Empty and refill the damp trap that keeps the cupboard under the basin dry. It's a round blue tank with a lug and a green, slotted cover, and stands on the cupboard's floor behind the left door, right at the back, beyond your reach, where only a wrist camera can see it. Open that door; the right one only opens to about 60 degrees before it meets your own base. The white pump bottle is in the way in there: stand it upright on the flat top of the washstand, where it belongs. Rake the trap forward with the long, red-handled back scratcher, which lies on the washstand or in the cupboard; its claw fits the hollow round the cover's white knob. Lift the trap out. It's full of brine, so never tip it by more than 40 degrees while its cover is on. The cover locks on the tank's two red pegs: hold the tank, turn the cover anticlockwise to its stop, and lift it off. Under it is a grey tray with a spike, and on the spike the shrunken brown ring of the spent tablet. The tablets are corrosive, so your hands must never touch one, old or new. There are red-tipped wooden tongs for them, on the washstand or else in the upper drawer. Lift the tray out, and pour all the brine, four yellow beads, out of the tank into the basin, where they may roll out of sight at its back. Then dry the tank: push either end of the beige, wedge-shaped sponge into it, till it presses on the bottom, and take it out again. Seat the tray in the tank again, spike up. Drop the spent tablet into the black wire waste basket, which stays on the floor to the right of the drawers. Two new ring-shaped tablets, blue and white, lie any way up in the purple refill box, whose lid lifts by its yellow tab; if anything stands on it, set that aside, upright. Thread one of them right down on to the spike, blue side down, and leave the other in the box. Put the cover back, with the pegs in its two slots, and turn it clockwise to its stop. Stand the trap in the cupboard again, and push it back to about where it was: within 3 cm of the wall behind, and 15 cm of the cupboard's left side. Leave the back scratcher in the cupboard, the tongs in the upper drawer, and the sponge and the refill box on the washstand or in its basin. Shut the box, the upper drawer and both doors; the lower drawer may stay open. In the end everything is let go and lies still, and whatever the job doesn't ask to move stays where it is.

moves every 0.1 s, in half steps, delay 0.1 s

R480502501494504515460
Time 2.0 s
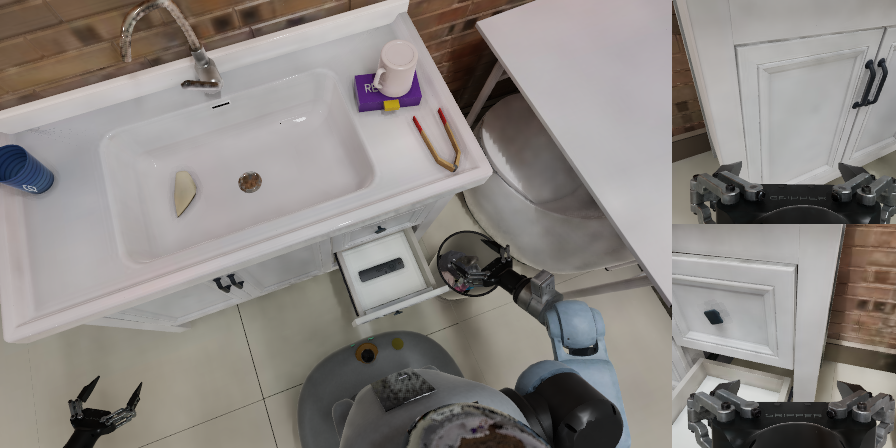C573 R583739314451558566581500559104e629705176 L375742232508558581600500490104e450707136

R462506502489508528460
R453508504486510533460e495512507 Le492468477
R455508505486512533480e504504506 Le490458472
R455514499485510531492 L502508494
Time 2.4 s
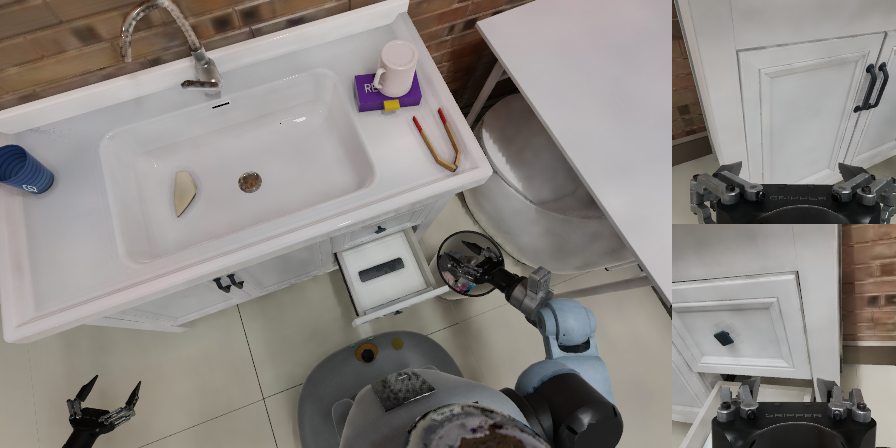C573 R576739315445552565582520554060e627708177 L375741233508557582600500491104e449705135

R454512501486510533500 L503506497
R462508504489508528500e494508504 L525504519500496500460e514488482
R469508502491508522500e516494504 L548508537502494501460e533496477
R470510499492506520500 L569512543502496501460
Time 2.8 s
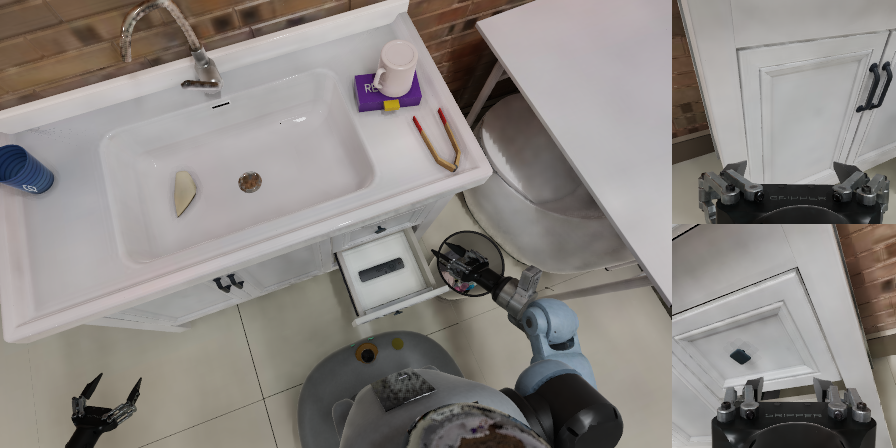C573 R569740316439545565579542545056e624710177 L377742234505557582600500493085e451702132

R480510496492504514500 L545506532502496501465
R482506501494504515500e517494505 L543504533502496501477
R475504503492506519500e525490508 L551506540502494501488
R471514497490506520500 L565506548503494499500
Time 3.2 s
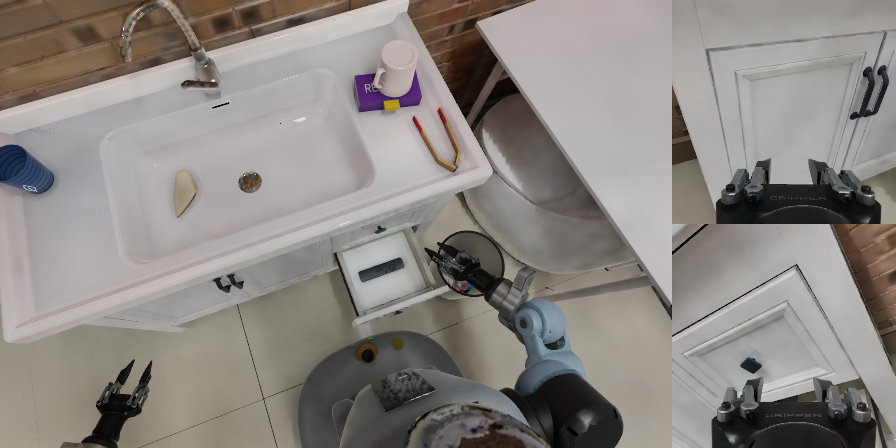C573 R564741317436540565574554540056e625710178 L386744241501557582600501498041e458704130

R481508499493504512500 L545500533
R482506501495504513500e522494509 L543502533504498502500
R475504503492506519500e530490512 L549506539504494502500
R469514496490504520500 L565506548503494499500e541514500
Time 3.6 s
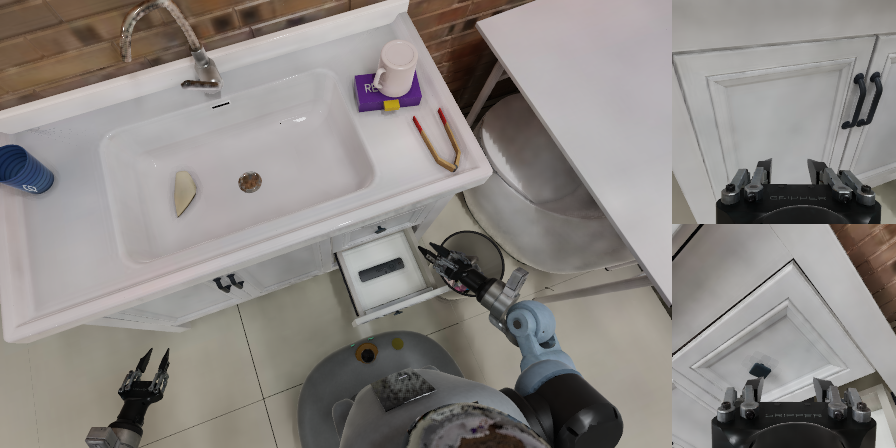C573 R560742317434535566568564535056e627710179 L395745248498555583600501502040e465708130

R479508498495502513500 L544500535e521502496
R482506501494504515500e520494510 L545502533502496501500
R476504501492506519500e527492513 L551508538502492501500
R469512496490506520500 L566504549504494500500
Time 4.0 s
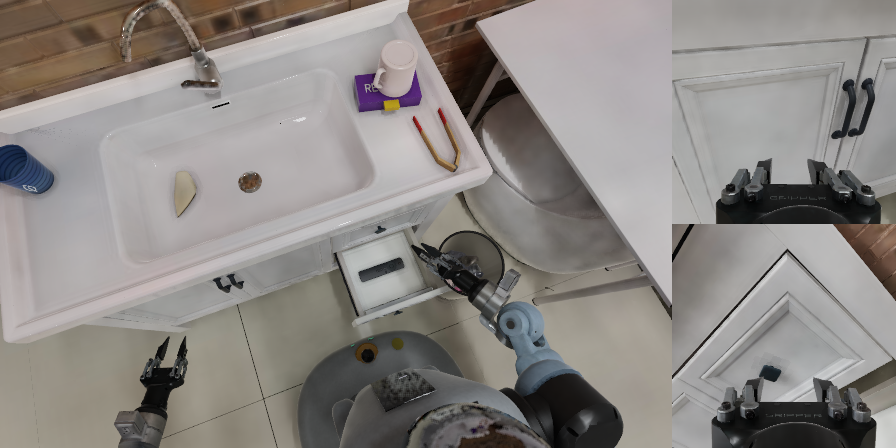C573 R556743318432530567561574529056e629710181 L404747255493555584600502507040e472711130

R479510498493504512500 L545498533
R480506502495504513500e525496519 L545500533503496499500e516500498
R474504505492506519500e530498523 L549506539502492501500e522502498
R467514497490504520500 L569508548503496499500
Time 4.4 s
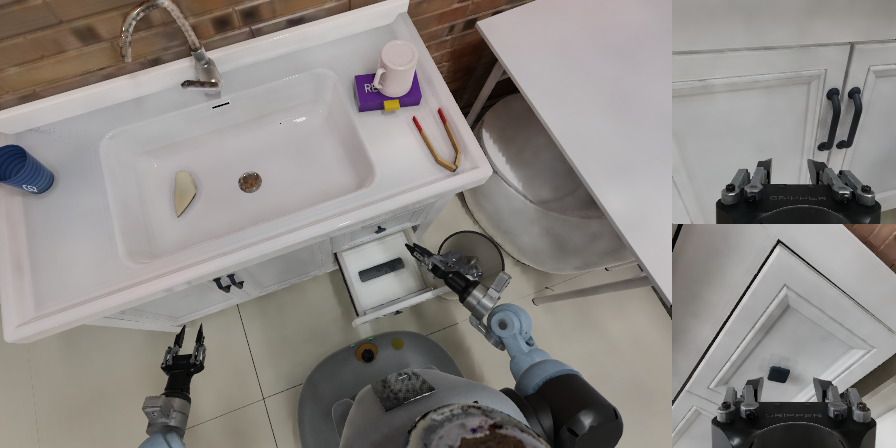C573 R551743318431525568553582523056e631710182 L413748263489553584599502512040e478713131

R478510500495504513500 L545504532
R473508508494504515500e500514517 L539504537504496502500
R462506515492506520500e498522525 L536514549502494501500
R455510514492506520500 L550514557503496497500e498516516
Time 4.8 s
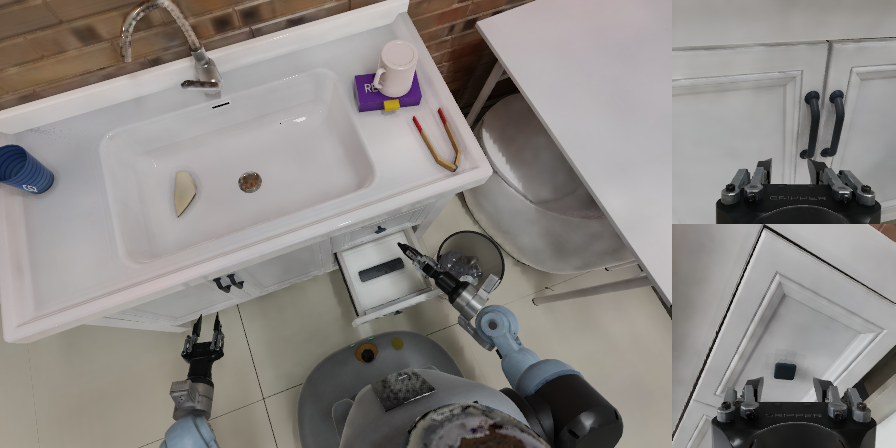C573 R546745319431520569543589517056e631712185 L422750270485552584599502516040e482716133

R470510509495504513500 L529506540e486502503
R475510518496502505500e505518530 L519512534
R475508524e514518540 L503514534
R472504521 L498518532
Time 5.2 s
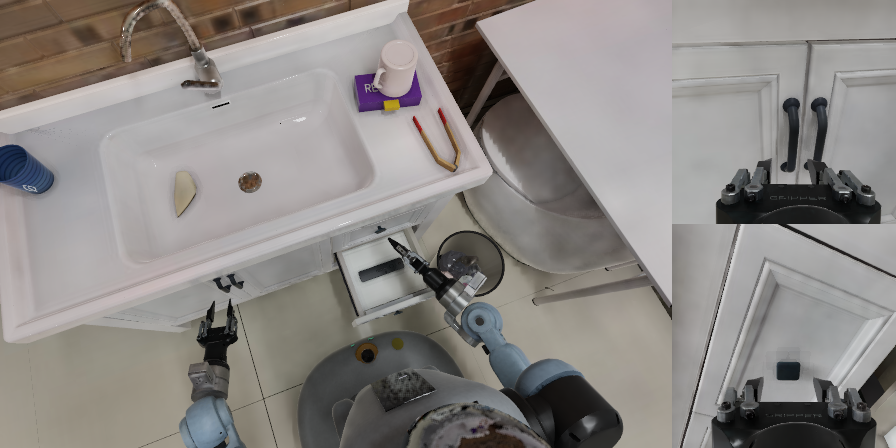C573 R540747322432517571536592513056e629717189 L427752278484551585598502517040e480719136

R478506517 L498516525e474504511
R483506515499500502500 L499514519e472500504
R487506512e509508525 L500512515
R489506511e515504526 L499510513
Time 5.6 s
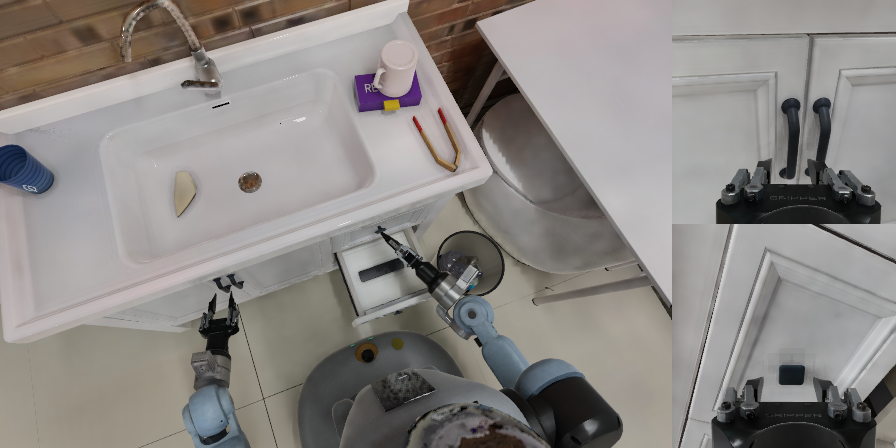C573 R536747326431517571536593513056e628720194 L427755283484551585598502517040e476720139

R490506509 L499508513
R489504506 L499508513
R491504507 L498508510e477494499
R491504507 L498508510e473492498
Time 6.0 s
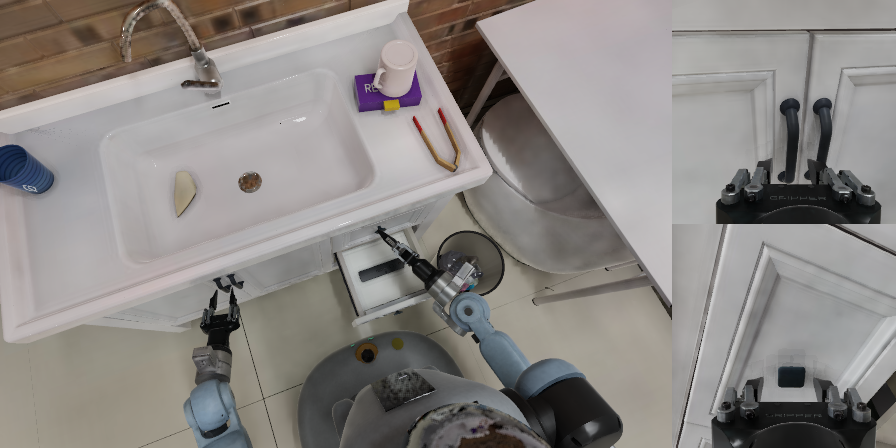C573 R534748328431517570536593513056e630721198 L426756286484551585598501517040e475722141

R496504505499500502460e507502514 L500508504499500502460
R497502501499500502460e511498511 L501504503500500500460
R498504499500500500460 L500502500500500500472
R496498498502500501470 L498502499500498500488
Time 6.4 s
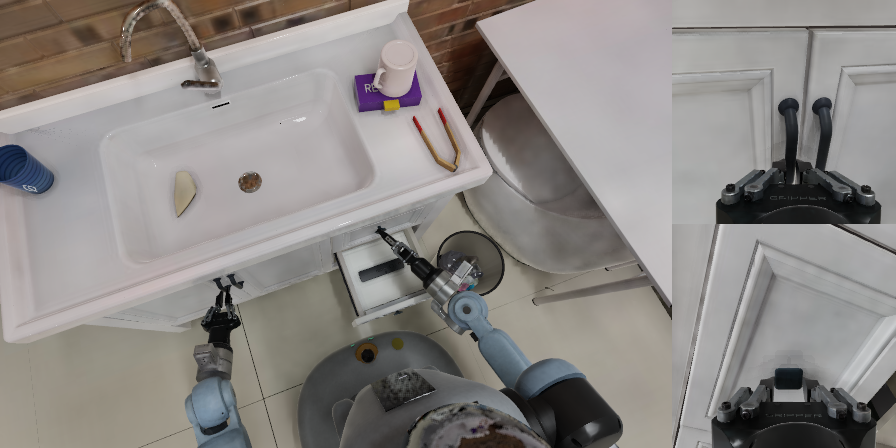C573 R533749329431517571535593512031e630722200 L427757287484551585599502517012e472721140

R496498498500498500470 L498502499500498500488
R496498498500498500470 L496502498500498500488
R496496498
R496498498
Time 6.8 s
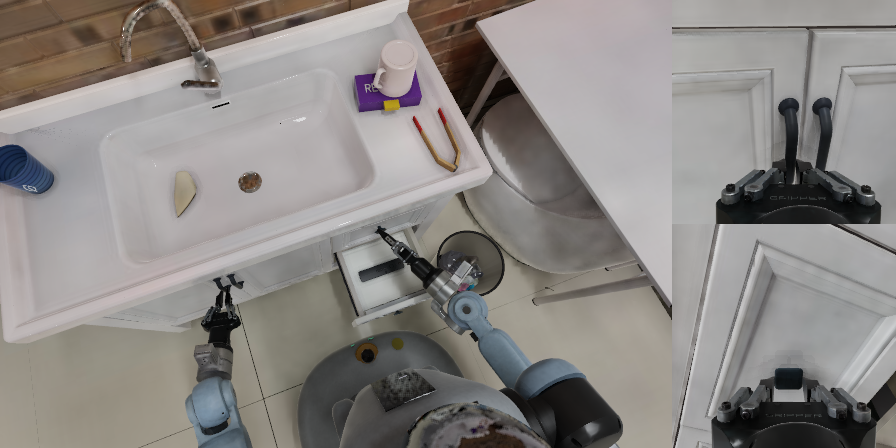C573 R533749329431517571535593512031e631722199 L427757287484550585598502517013e473720140

R496498498
R496498498
R496498498
R496498498
R496498498
R496498498
R502498486 L504500469500502500490
R507498473 L511500442500504500490
R508496469 L509502437
R508496469 L504502437497504501490
R509498467 L504502428499504502490e514442445
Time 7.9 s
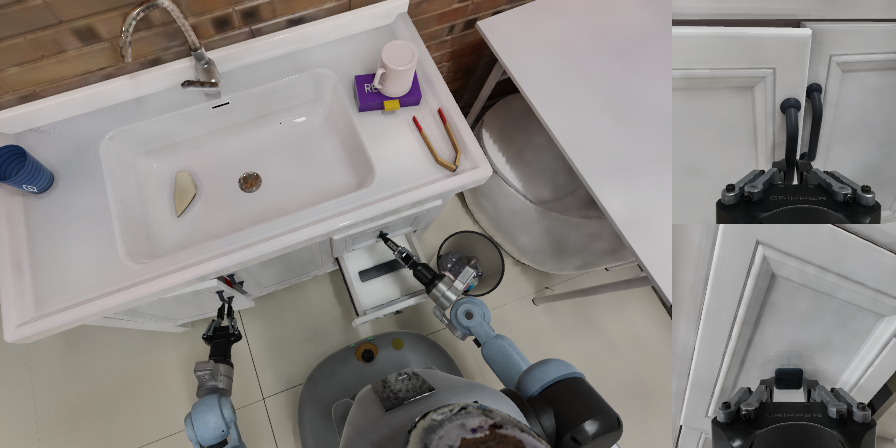C573 R535749325431517571535593512031e632719196 L429757277487550585599501514013e476714132

R508498471 L502502436499504502490
R508498471 L499502435
R509496467 L495502429498504499490
R508498469 L494502435
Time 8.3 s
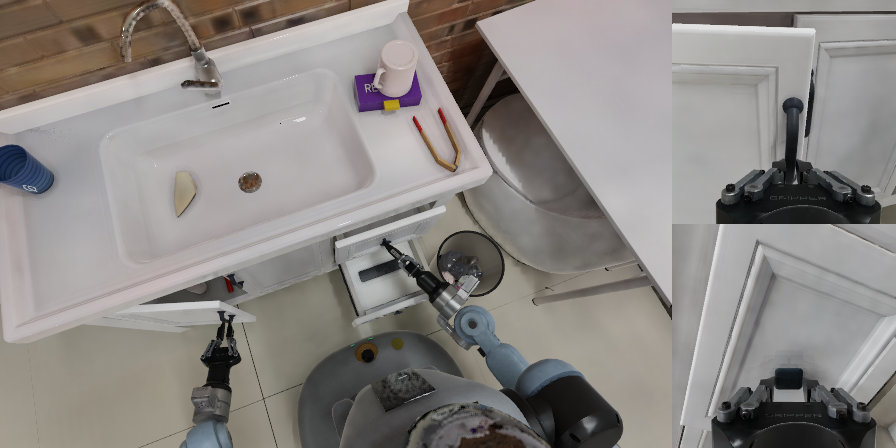C573 R537749319431517571535593512031e634715192 L430757264490550586599502511013e479704123

R508498471 L489502437498504499490
R509498467 L486502429500504500490
R508498469 L485502436
R508498469 L481504436497502501490
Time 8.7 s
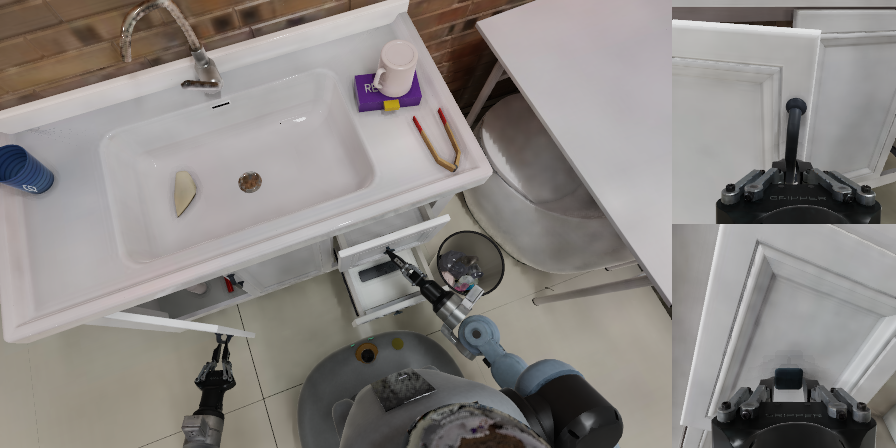C573 R539749313431517571535593512031e636710188 L429757252493550586600502507013e482694117

R509498467 L476502432498504499490
R508498471 L476504436498504499490
R508498471 L471504439499504502490
R509498467 L466504434e506482491
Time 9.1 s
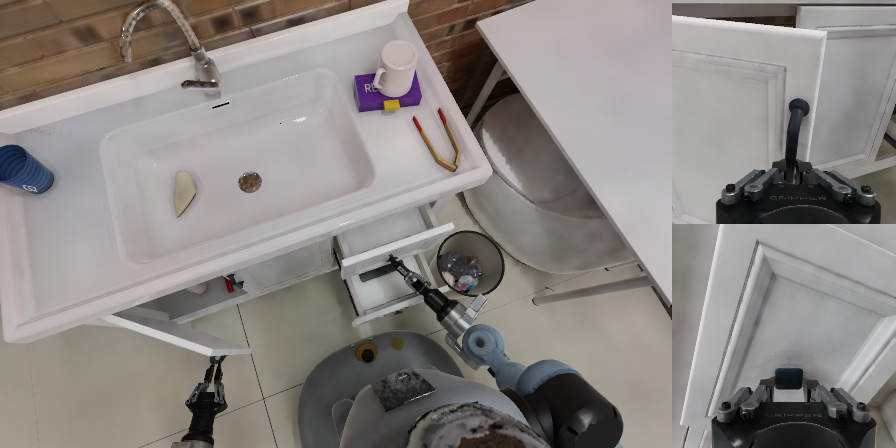C573 R541749308431517571535593512031e637706184 L426757240497550587600502503012e484688114

R508498469 L467504439498502499490e505486493
R508498469 L462504439
R509498467 L457504437497502501490
R508498471 L459504442497502501490
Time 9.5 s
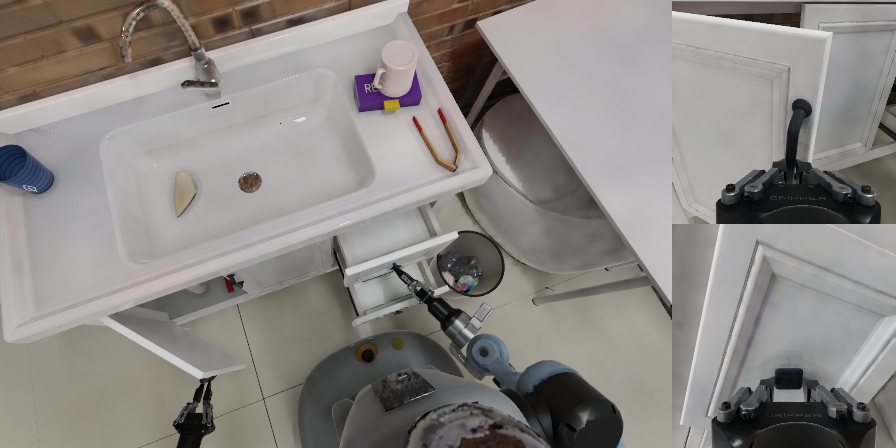C573 R543749302431517571535593512031e639701181 L420756229500550587600501500012e484685113

R508498471 L454504444497502501490
R509498467 L446504441500504500490
R508498469 L448504447
R508498469 L445504449497500501490
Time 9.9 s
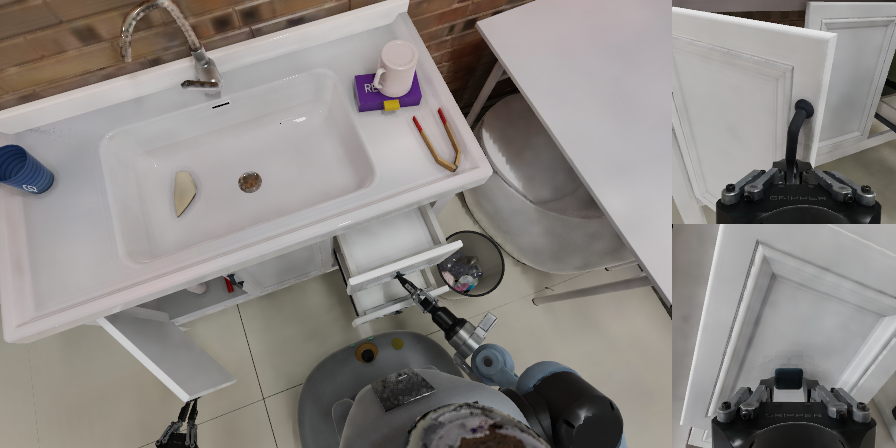C573 R545749297431517571535593512031e640696177 L413756218504550587600501495012e479683112

R509498467 L439504449497502501490
R508498471 L442504452
R508498471 L436504456499500502490
R509498467e512470492 L433504458499502502490
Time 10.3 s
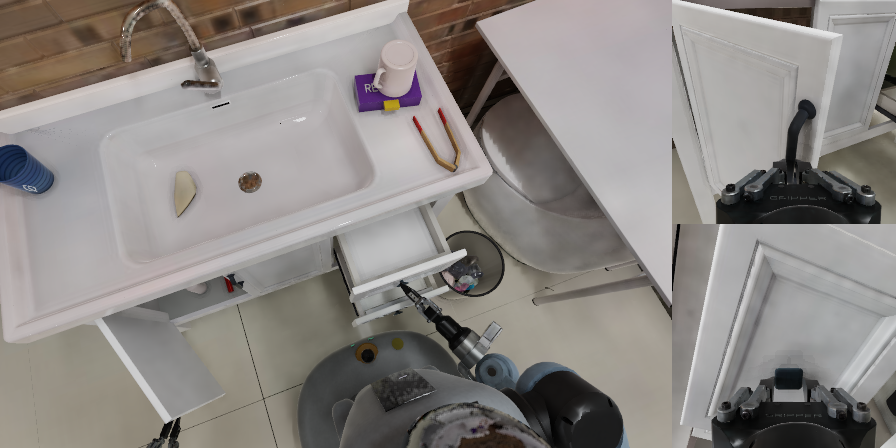C573 R547749291431517571535593512031e641691175 L404757209506550586600501492011e473682113

R508498469e511472494 L435504463
R508498471 L432504466499500502490
R508498469 L434502471
R508498471 L435502474500500500490
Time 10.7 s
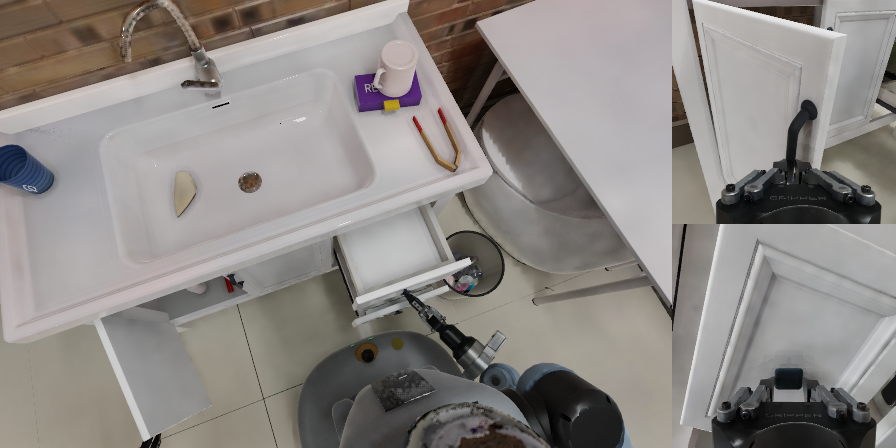C573 R549748286431517571535593512031e642686173 L393757202509550586599502489011e464683116

R503498482 L459502485e459488511
R502498486 L465500490500500500490e459480509
R502498484 L467502491
R503498482 L467502491499502502491
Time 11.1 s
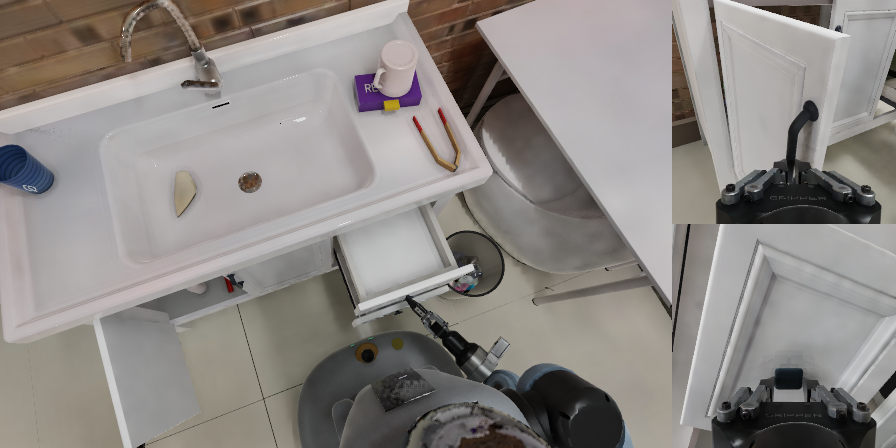C573 R551748283431517571535593512031e642683172 L385757199510550586599501487010e456681118

R502498486 L472500495
R500498489 L476500495e469480507
R500498489 L480500496e470474505
R500498489 L484502496
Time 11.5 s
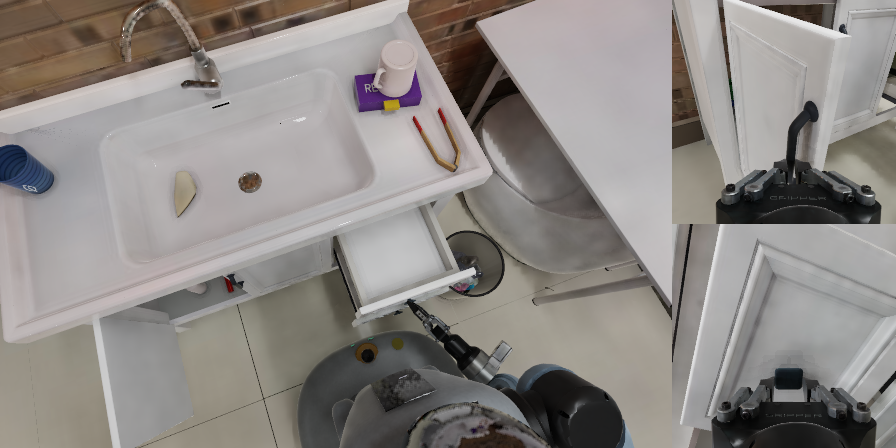C573 R551748281431517571535593512031e642681171 L381757197511550586599502486010e450680120

R499498491 L484500498
R499498491 L484500498
R499498491 L484500498500502500491e475484509
R499498491 L490500498e475478507
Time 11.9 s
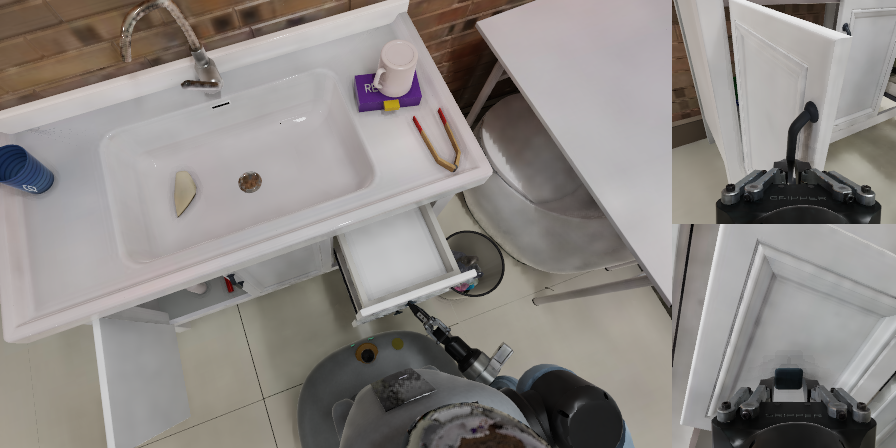C573 R552748280431517571535593512031e643680171 L378757196511551586599502486010e447678121

R498498495 L496502498
R498498495e507498505
R497498497
R497498497
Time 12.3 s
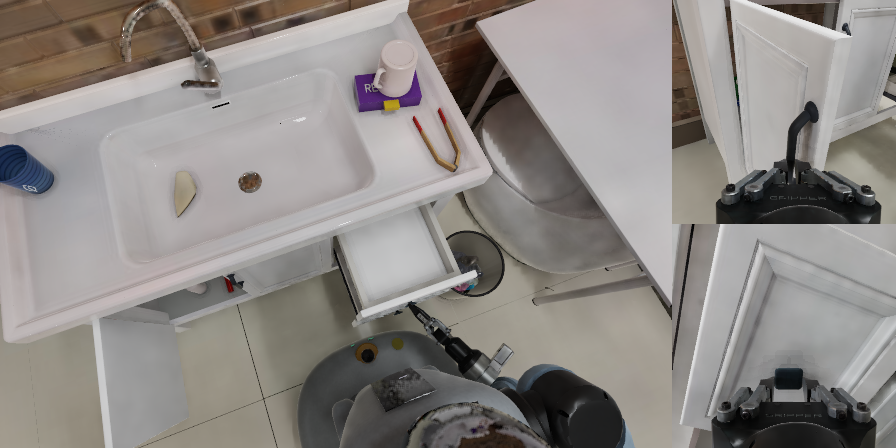C573 R552748279431517571535593512031e643679171 L378757196512551585599502485010e445676122

R497498497
R497498497
R497498497
R497498497
R497498497500500500520 L497500501500498500521
R497498497500500500520 L497500501500498500521
R499498497499500502518 L500500500500500500518
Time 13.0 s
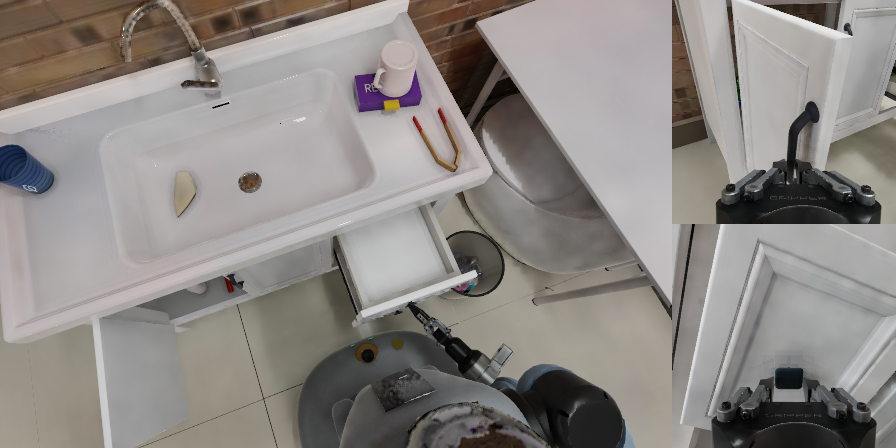C573 R552748279431517571535593512038e643679171 L377757196511551586599502486018e445676122

R502500501500500500506 L503500499500500500505
hold
R504502502
R504502502
R504502502 L511496472496498498500
R504502502 L523494444494494500500
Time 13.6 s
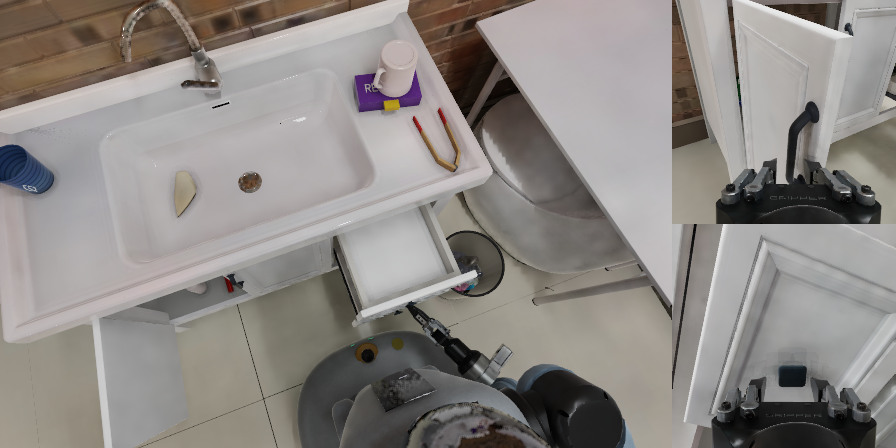C573 R551748278431516570535593512049e643679171 L377757196511551585599502486030e446675121

R504502502 L520496452496496500500
L529518482494494500500
L545536501491492501500e537476478
L564546498489490500500e547476474
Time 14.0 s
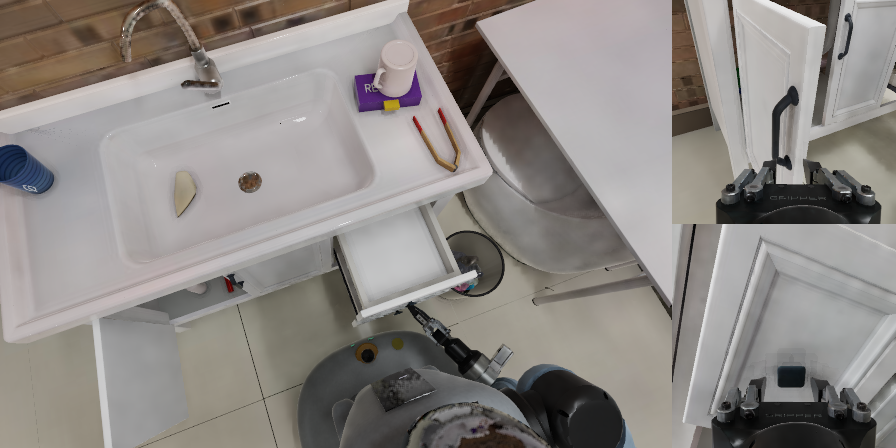C573 R552748279431517570535593512049e643679171 L382759189506555583600502492030e452672117

L545528501494496500500
L544528503494496498500
L548540504491492501500
L565548500490490498500
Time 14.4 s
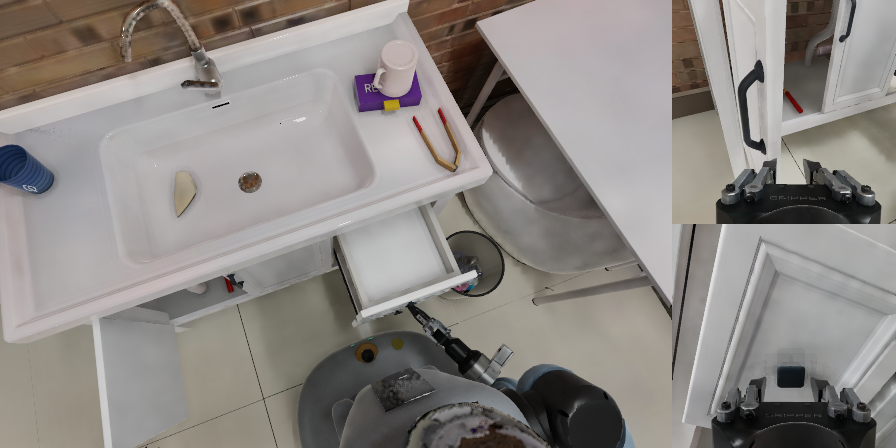C573 R552748279431517570535593512049e643679171 L391766188500560580600503497030e459669114

L543526505494494498500
L537524521500492500500
L539532536502486501500
L555538544501484498500
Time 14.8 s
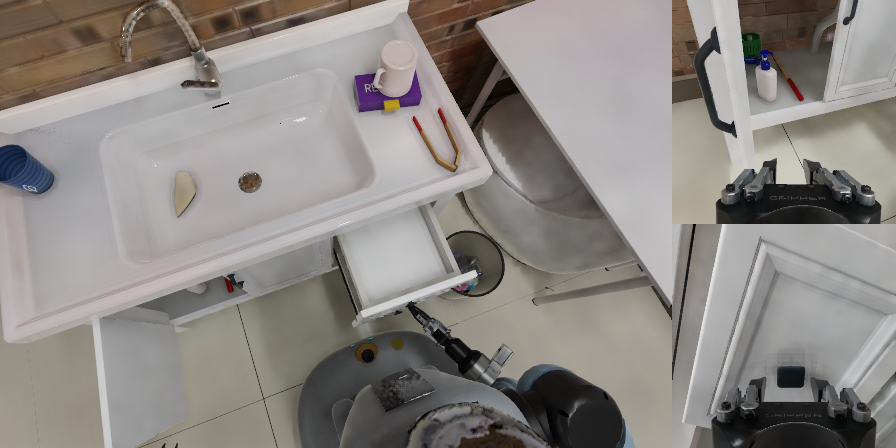C573 R552748279431517570535593512049e643679171 L399773190494563577600503505030e467669111

L543528559504486500500
L537522569509486499500
L531520573511484500500e545552506
L522512546507490499500e533538505
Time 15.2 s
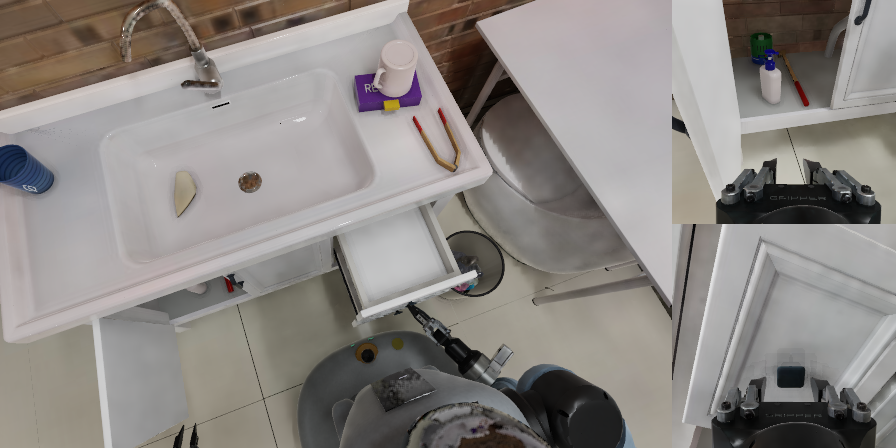C573 R552748279431517570535593512049e643679171 L406780200484561578598503517030e475674111

L514510551508492501530
L505516561507490503530
L516520578511488500521
L510512549506492500505
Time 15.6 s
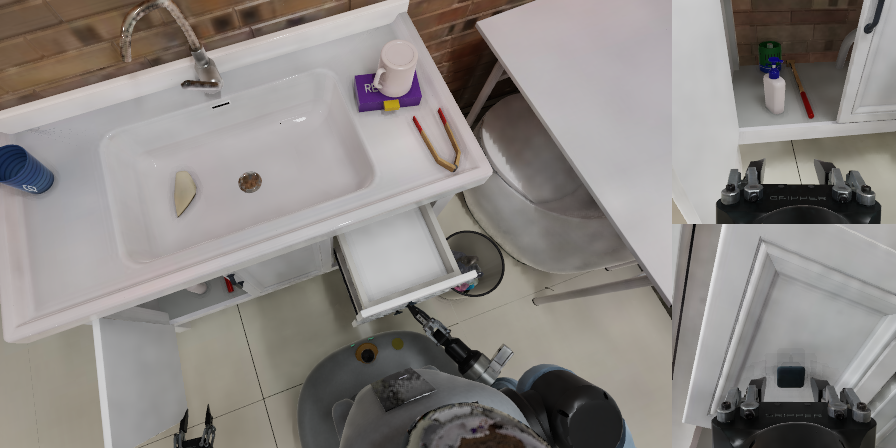C573 R552748279431517570535593512049e643679171 L409783211477556579597503525057e480683112

L502510548506496500500
L488514560508494501500
L489518575508494501500
L494512545504496500500
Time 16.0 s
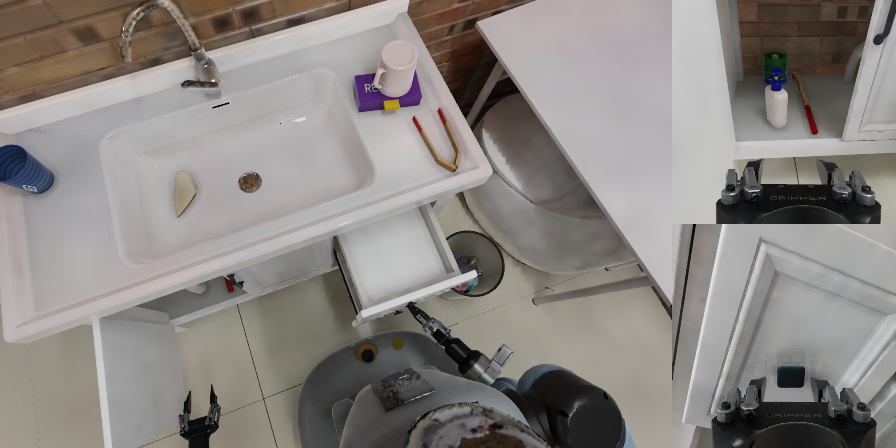C573 R552748279431517570535593512049e643679171 L408786223473552581595502530059e480691116

L489510543506498500500
L478514554506496502500
L474514569507496503500
L486508546
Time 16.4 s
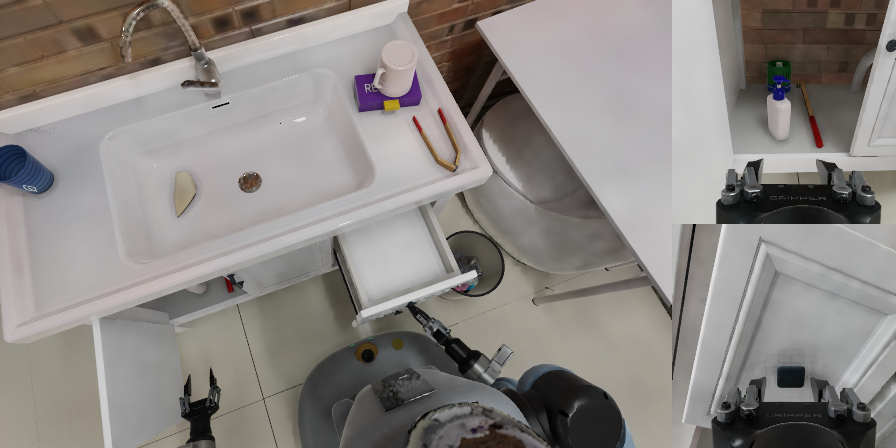C573 R552748279431517570535593512049e643679171 L405788233470548582594502533059e478700121

L485512541504500502500e495540528
L478516554506498502500e491550537
L473514571508498501500
L483512543
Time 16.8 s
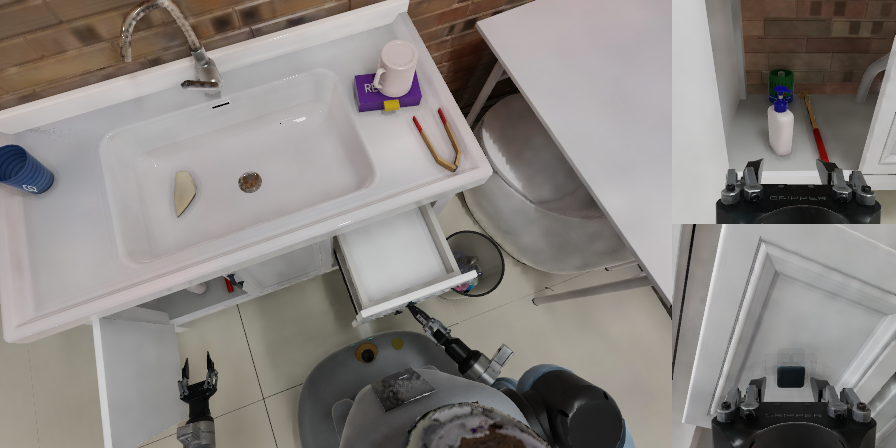C573 R552748279431517570535593512049e643679171 L402790244469544584594502534059e476708127

L481510542504498502500
L478516554506496502500
L475514572508498501500
L484512543
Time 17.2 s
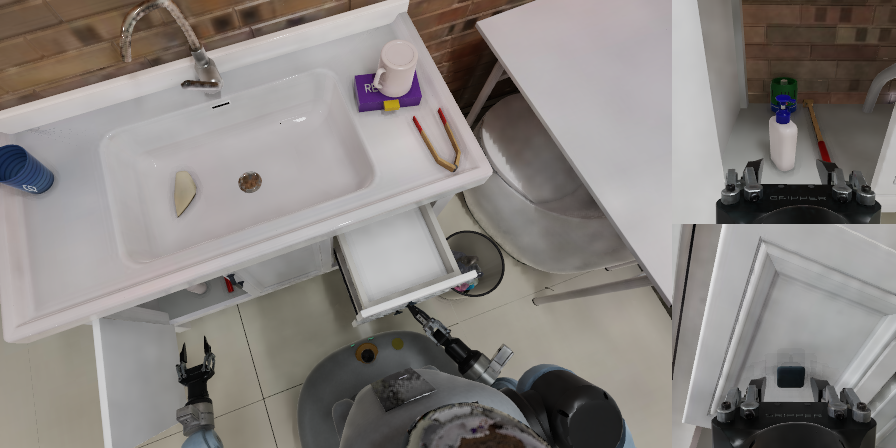C573 R552748279431517570535593512049e643679171 L397792254467541585594502535059e473715134

L483510543504498502500
L478514554506498502500
L475512566507498503500
L483512543e498530542
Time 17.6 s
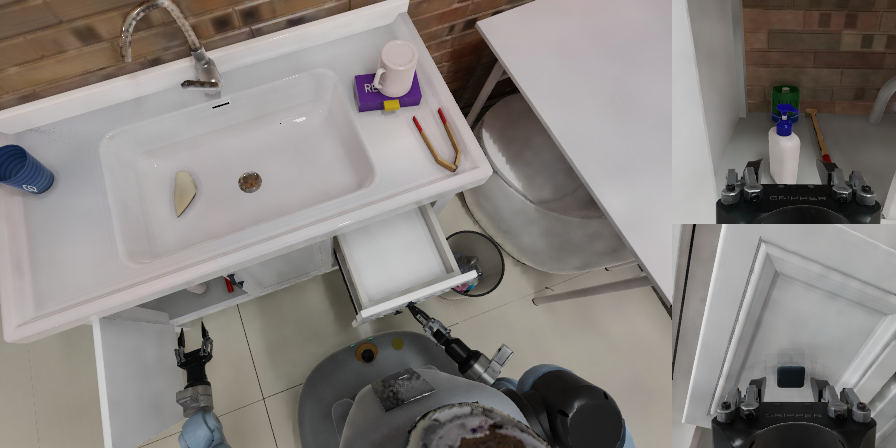C573 R552748279431517570535593512049e643679171 L393794265465537586593502537059e470722142

L486510533504498502500e500526537
L485508533
L486508533504498500500
L491508527
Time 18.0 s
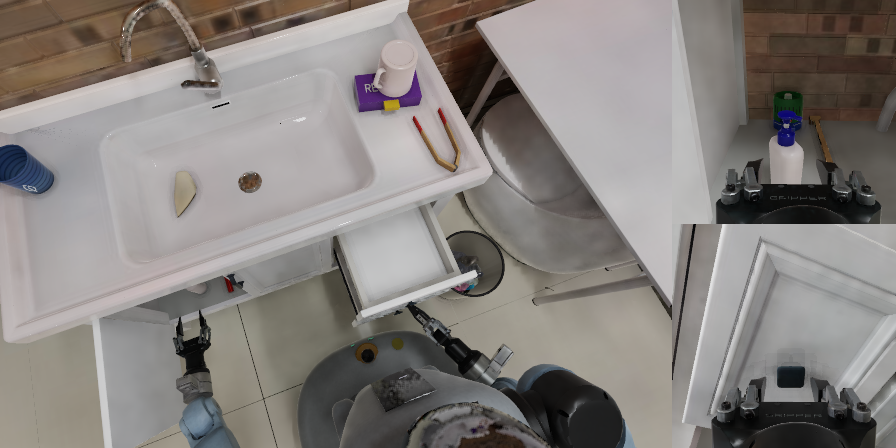C573 R552748279431517570535593512049e643679171 L390795272464534587593502538059e469726149

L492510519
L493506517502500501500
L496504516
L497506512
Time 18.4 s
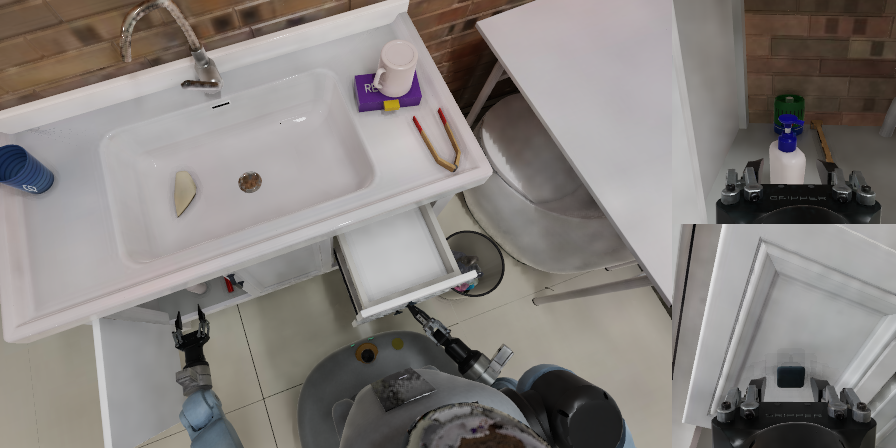C573 R552748279431517570535593512049e643679171 L389796276463533587592501538059e468729153

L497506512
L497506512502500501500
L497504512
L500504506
